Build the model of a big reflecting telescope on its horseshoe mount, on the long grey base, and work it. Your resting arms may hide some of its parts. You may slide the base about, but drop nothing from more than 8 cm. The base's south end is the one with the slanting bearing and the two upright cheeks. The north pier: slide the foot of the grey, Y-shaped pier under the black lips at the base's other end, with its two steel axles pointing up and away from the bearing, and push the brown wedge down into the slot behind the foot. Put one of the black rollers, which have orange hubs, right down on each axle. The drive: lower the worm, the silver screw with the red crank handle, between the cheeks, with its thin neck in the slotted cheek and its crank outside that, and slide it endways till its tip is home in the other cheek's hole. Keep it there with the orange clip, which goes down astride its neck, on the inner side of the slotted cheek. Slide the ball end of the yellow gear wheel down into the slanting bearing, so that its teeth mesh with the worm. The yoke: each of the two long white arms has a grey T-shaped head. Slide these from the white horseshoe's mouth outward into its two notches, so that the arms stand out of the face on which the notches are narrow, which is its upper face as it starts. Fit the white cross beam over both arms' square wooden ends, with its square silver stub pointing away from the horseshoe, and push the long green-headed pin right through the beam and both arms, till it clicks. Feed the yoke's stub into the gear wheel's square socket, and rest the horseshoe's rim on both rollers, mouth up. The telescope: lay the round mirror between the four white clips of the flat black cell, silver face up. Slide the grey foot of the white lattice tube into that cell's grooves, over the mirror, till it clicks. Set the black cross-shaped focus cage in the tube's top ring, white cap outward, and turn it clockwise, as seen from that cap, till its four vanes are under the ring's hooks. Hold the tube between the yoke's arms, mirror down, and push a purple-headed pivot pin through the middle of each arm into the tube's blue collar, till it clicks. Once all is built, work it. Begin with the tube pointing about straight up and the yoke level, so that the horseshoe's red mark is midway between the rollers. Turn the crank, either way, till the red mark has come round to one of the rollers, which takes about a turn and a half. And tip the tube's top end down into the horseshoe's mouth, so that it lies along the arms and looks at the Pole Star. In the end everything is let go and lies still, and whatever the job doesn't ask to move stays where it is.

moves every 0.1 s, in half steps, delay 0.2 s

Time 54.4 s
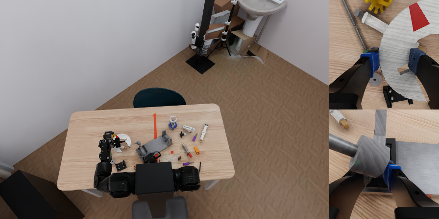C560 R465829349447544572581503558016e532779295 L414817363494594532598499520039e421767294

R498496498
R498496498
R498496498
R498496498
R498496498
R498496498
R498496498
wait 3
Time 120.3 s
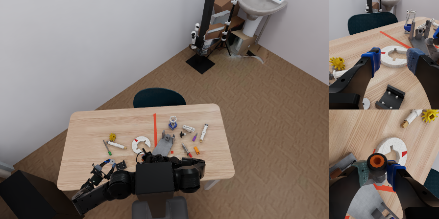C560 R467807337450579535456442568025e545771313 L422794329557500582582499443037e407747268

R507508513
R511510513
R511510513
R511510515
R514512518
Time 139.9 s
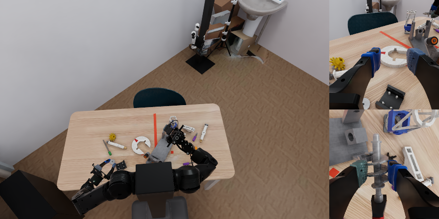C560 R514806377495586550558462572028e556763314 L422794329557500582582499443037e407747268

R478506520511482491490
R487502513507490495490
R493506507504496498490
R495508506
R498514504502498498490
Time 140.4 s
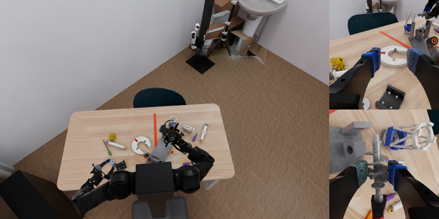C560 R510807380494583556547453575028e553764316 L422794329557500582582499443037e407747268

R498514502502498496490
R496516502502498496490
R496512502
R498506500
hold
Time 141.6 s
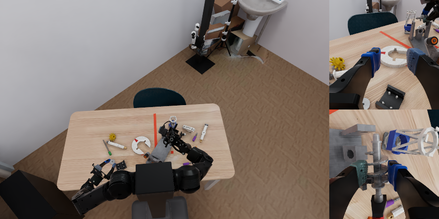C560 R509811381493582557545451575028e552765317 L422794329557500582582499443037e407747268

R496504498
hold
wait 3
R502504500502500502490
R502508500
R502514498
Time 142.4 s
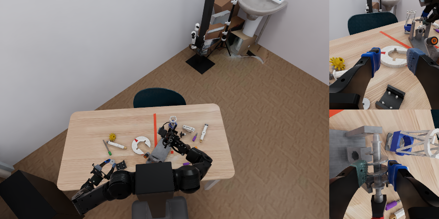C560 R507812380492582557545451575028e551765316 L422794329557500582582499443037e407747268

R502516500
R502512500
R500510500
R500512500
R500510500
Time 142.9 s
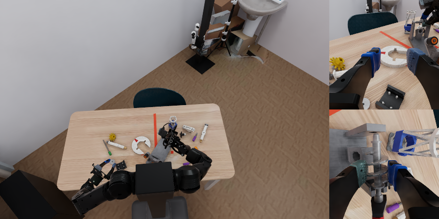C560 R508815380492581557545451575028e551766316 L422794329557500582582499443037e407747268

R500506500
hold
hold
hold
R496500502
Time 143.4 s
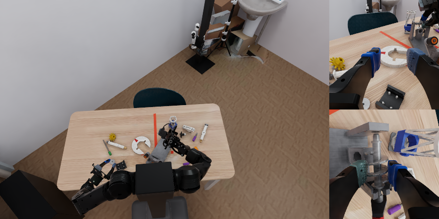C560 R508817380492582557545451575028e550766316 L422794329557500582582499443037e407747268

R494500501498498500490
R490498503
R489498507
R487496509
R483498506
R487498505
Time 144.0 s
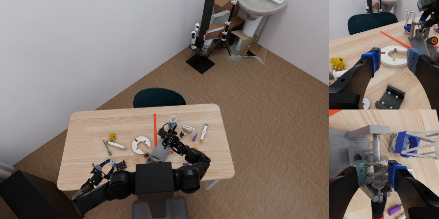C560 R507817381493582557545452575028e549766316 L422794329557500582582499443037e407747268

R492500501
R494500499
R494500499
R494500499
R494500499
R494500499
R494500499
R494500499
R494500499
R494500499
R494500499
R494500499
R496500500
R498498498500496502490
R500498498
R504498498498496500490
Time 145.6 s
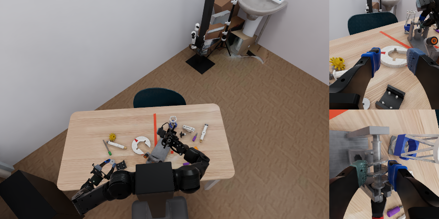C560 R506817381493582557544451575028e548767317 L422794329557500582582499443037e407747268

R504500498
hold
hold
hold
R502498500
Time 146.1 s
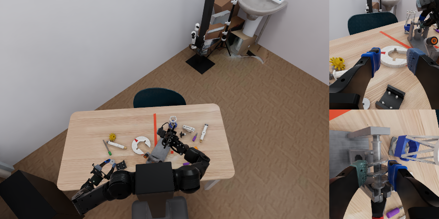C560 R506817381492582556543452577028e549766317 L422794329557500582582499443037e407747268

R502496502
R500496504
R497496506
R495496506
R493498507
R491496507
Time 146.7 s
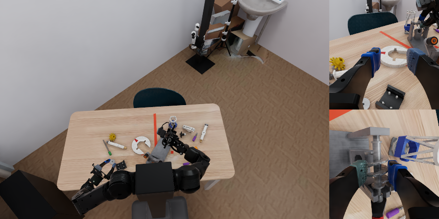C560 R506817381491583556543453577028e548766318 L422794329557500582582499443037e407747268

R491496507
R495496506
R498498504
R498496504
R498496504
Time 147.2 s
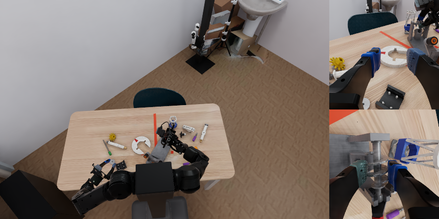C560 R505817382491583555543453577028e547766318 L422794329557500582582499443037e407747268

R498496504
R498496504
R498496504
R498498504
R498498502
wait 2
R502500502500500500518
R506500503500502498518
R504500502500500498516
R506502501
R506504501
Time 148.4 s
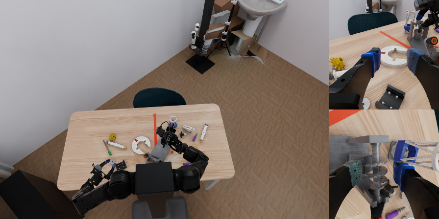C560 R504816383491582556542452577045e547766319 L422794329557500582582499443037e407747268

R506504499
R507488487
R509470475
R528458463490510501500
R553458455480522500500
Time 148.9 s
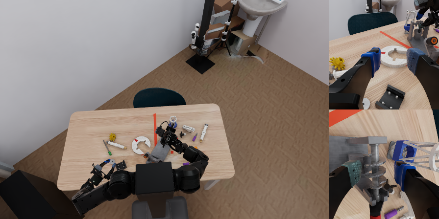C560 R503813381491582556542452577046e549766318 L422794329557500582582499443037e407747268

R569468457478528500500
R571478457478528502500
R553494469484518500500
R557504476484520500500
R566516467476526502500
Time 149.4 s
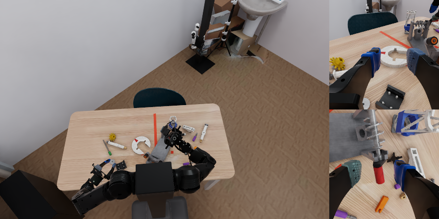C560 R515805372498590544557465575046e556763314 L422794329557500582582499443037e407747268

R557512478484520498500
R556520480486518499500
R563528474479524504500
R561526476482522500500
R565528478484522498500
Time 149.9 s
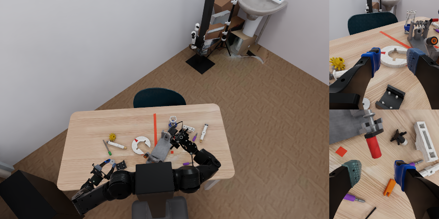C560 R525809366499596530570479568046e561761310 L422794329557500582582499443037e407747268

R565536476480524502500
R565534478482522500500
R565532478482520502500
R567536477481522504500
R567534479482522500500
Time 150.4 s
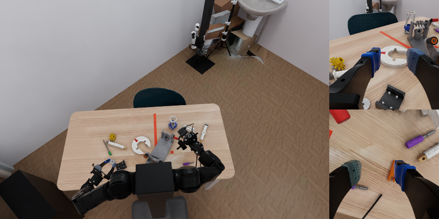C560 R537815362500599517581490557046e564759307 L422794329557500582582499443037e407747268

R558532480484518498500
R550530483486516501500
R546528483486516501500
R538522486490512501500
R527516491492508499500
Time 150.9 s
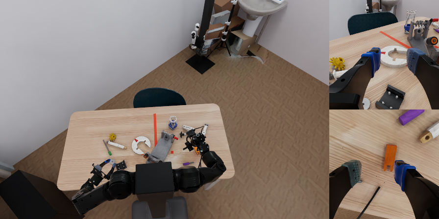C560 R550822359500600505589498545046e565759306 L422794329557500582582499443037e407747268

R523514490494506499500
R519514492494506499500
R515512493496506502500
R515510495496504502500
R515510495496504500500
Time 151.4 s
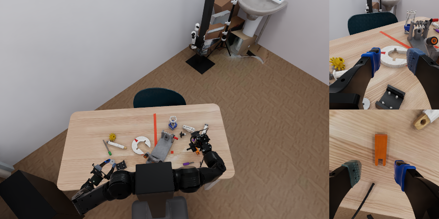C560 R555826357500600500592499540046e565759306 L422794329557500582582499443037e407747268

R515510495496506500500
R511508495
R508504497
R504502498
hold
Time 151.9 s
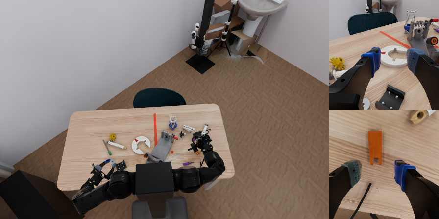C560 R557828356500600499593500537046e564759307 L422794329557500582582499443037e407747268

hold
R502500496
R502500496
R502500496
R504500496
R504500496
hold
R496516496
R495528493
R493526491
R493524491
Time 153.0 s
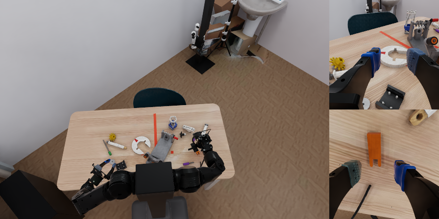C560 R557830357500600500593500537046e564760307 L422794329557500582582499443037e407747268

R496522496
R498522496
R498516498
R498514500
R498514500
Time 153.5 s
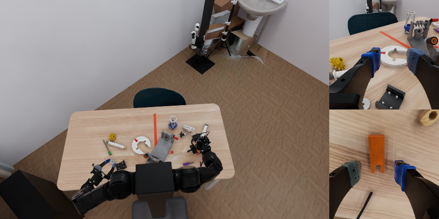C560 R556834356500600498593501537046e561762308 L422794329557500582582499443037e407747268

R498516500
R500514500
R500508500
hold
R498500500500498500460
